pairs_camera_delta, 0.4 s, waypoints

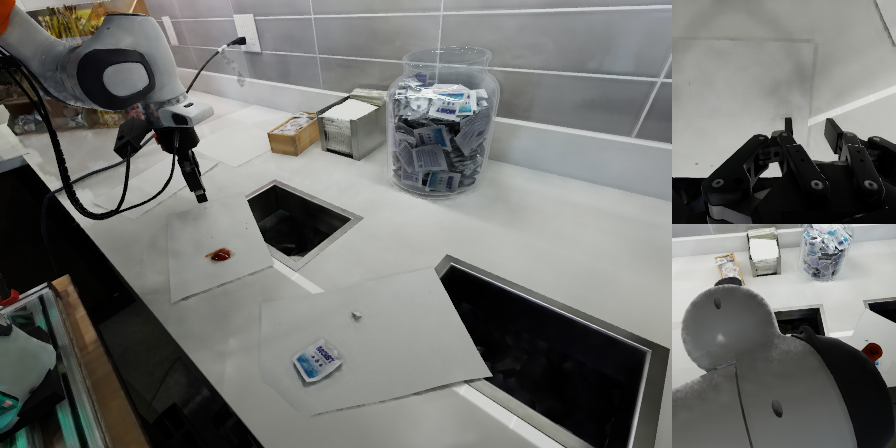R -307 -70 747, 9 79 61, -40 -53 75, 41. Camera 404, -11 -79 -61

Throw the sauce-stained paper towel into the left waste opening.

position x=+2 y=-4 z=+4 rotation rx=+0.2 ry=+0.6 rz=-0.2 grip=-1
